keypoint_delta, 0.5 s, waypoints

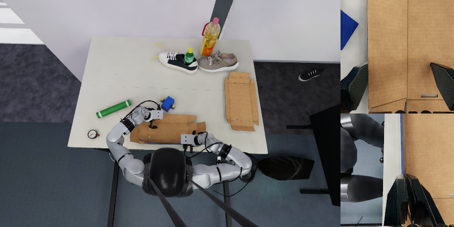R 92 948 152, -59 81 1, 1 0 100, 2. L -64 981 292, 47 89 0, -2 1 -100, 80. Camera 1000, 2 95 33, 100 -2 0

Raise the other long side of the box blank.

R500500501500500506500500497 L501484481501498493502500502
